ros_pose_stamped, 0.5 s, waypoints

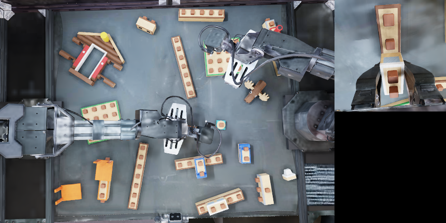R 159 -189 137, 0 0 -100, -86 50 0, 65. L -8 6 24, 0 -1 -100, -98 20 0, 31. Camera -8 15 856, 7 1 -100, -3 -100 -1
right_pose: {position: {x: 0.1593, y: -0.1893, z: 0.1375}, orientation: {x: 0.498, y: -0.867, z: -0.001, w: 0.001}}
right_gripper: {position: 0.0652}
left_pose: {position: {x: -0.0077, y: 0.0064, z: 0.0244}, orientation: {x: 0.633, y: -0.774, z: 0.002, w: 0.003}}
left_gripper: {position: 0.0312}

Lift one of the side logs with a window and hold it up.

right_pose: {position: {x: 0.1649, y: -0.1727, z: 0.1345}, orientation: {x: 0.455, y: -0.891, z: -0.001, w: 0.001}}
left_pose: {position: {x: -0.0077, y: 0.0064, z: 0.0244}, orientation: {x: 0.633, y: -0.774, z: 0.002, w: 0.004}}
left_gripper: {position: 0.0000}
